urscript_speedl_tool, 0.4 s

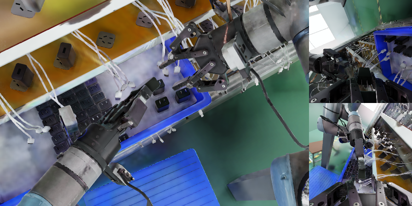R 34 661 242, -77 61 -19, -54 -45 71, 44. L -30 699 213, 55 25 79, -54 83 11, 36. Camera 753, 0 96 27, 100 0 0

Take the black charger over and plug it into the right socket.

speedl(in_tool([0.000, 0.001, -0.001, 0.00, 0.00, 0.00]), a=5) # right
rq_move(125) # right
speedl(in_tool([0.001, 0.001, 0.000, -0.01, 0.00, 0.01]), a=5) # left
rq_move(213) # left
